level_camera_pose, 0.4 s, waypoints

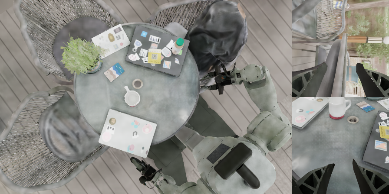R 300 1042 134, -73 67 -10, -13 0 99, 35. L -84 1211 -313, -80 12 59, -10 -99 7, 49. Camera 1230, 0 100 6, 100 0 0
R575760284427567490487500599035 L479803172420512559490401507049

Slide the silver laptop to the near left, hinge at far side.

R575761284427567490487500599036 L447802182456518588493402517050
